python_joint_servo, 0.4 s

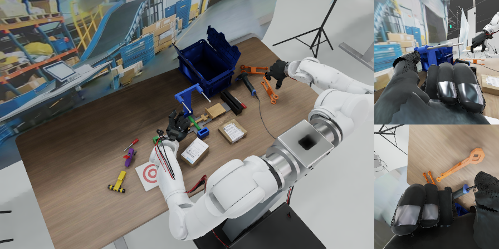R joints -121 -26 106 -106 -59 -10 26, 373 -469 128, -11 -1 -99, -98 18 10, 54, tips -31 -109 194, -24 -182 195, -19 -128 102, 4 -122 105, 16 -120 95. L joints 85 -63 -69 -82 -97 38 -5, 479 74 175, 68 -50 54, 0 -74 -68, 39, tips -23 109 195, -24 163 199, -21 118 118, -1 114 120, 10 115 110. Camera -109 453 1187, 43 -31 -85, -58 -81 0
right.servo_j([-2.111, -0.450, 1.849, -1.854, -1.028, -0.169, 0.450])
right.gripper.move(0.054)
right.move_thumb(-0.031, -0.109, 0.194)
right.move_index(-0.024, -0.182, 0.195)
right.move_middle(-0.019, -0.128, 0.102)
right.move_ring(0.004, -0.122, 0.105)
right.move_little(0.016, -0.120, 0.095)
left.servo_j([1.481, -1.104, -1.198, -1.424, -1.690, 0.660, -0.087])
left.gripper.move(0.039)
left.move_thumb(-0.023, 0.109, 0.195)
left.move_index(-0.024, 0.163, 0.199)
left.move_middle(-0.021, 0.118, 0.118)
left.move_ring(-0.001, 0.114, 0.120)
left.move_little(0.010, 0.115, 0.110)

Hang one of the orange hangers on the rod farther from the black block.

right.servo_j([-1.650, -0.545, 1.252, -1.848, -1.494, 0.091, 0.805])
right.gripper.move(0.053)
left.gripper.move(0.042)
left.move_thumb(-0.023, 0.110, 0.195)
left.move_index(-0.023, 0.162, 0.198)
